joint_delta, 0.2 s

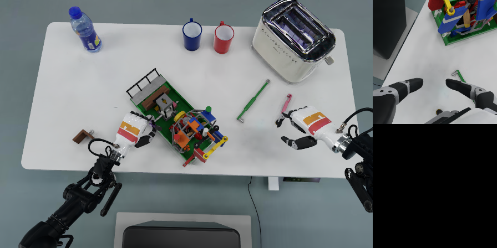R joints 105 -69 -45 88 -57 -2 28, 412 -273 225, -2 54 -84, 90 38 22, 29, tips -8 106 204, -9 158 208, -16 119 145, -37 123 145, -55 128 144. L joints -21 18 -38 -69 118 33 -3, 459 109 69, 35 -65 -67, 84 -10 54, 5, tips -17 131 181, -10 165 180, 1 134 131, 21 141 129, 39 150 128. Camera 182 -12 1023, 29 1 -96, 4 -100 0

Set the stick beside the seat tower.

R500500500500500500500504t500500500i500499500m500500500 L502499502502499504499495t500500500i500500500
